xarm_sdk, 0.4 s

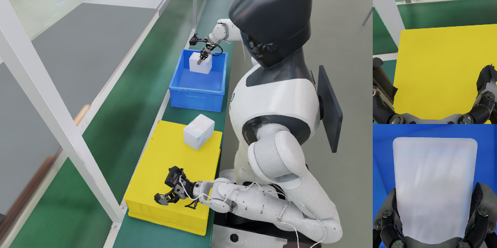R 337 -651 230, 47 -6 -88, -13 -99 0, 100. L 353 246 215, 95 -13 -27, -14 -99 1, 120. Camera 176 645 1042, 13 -66 -74, -98 -19 0
right.set_servo_cartesian([336.7, -650.6, 230.3, -180.0, -28.1, -7.7])
right.set_gripper_position(704)
left.set_servo_cartesian([352.9, 245.9, 215.3, 177.9, -74.1, -5.8])
left.set_gripper_position(850)

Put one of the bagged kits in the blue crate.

right.set_servo_cartesian([327.0, -673.2, 178.4, -180.2, -26.9, -11.2])
right.set_gripper_position(454)
